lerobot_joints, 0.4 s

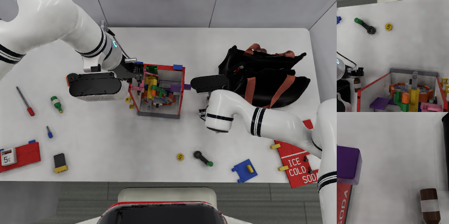R joints 57 97 -155 -78 46 67 75, 367 -161 31, 27 -11 -96, 7 -99 13, 10. L joints -74 -81 112 70 96 95 -50, 389 76 282, 5 -23 -97, 5 97 -23, 20. Camera 147 -11 866, 25 0 -97, -1 -100 0
{"right_j1.pos": 57.3, "right_j2.pos": 97.5, "right_j3.pos": -155.3, "right_j4.pos": -77.6, "right_j5.pos": 46.3, "right_j6.pos": 66.8, "right_j7.pos": 74.6, "right_grip.pos": 16, "left_j1.pos": -73.6, "left_j2.pos": -81.3, "left_j3.pos": 111.8, "left_j4.pos": 70.5, "left_j5.pos": 95.6, "left_j6.pos": 95.2, "left_j7.pos": -50.2, "left_grip.pos": 34}

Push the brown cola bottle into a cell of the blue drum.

{"right_j1.pos": 48.3, "right_j2.pos": 88.5, "right_j3.pos": -158.0, "right_j4.pos": -99.3, "right_j5.pos": 38.6, "right_j6.pos": 60.0, "right_j7.pos": 75.2, "right_grip.pos": 0, "left_j1.pos": -50.0, "left_j2.pos": -78.3, "left_j3.pos": 103.9, "left_j4.pos": 94.6, "left_j5.pos": 93.0, "left_j6.pos": 84.0, "left_j7.pos": -53.7, "left_grip.pos": 61}
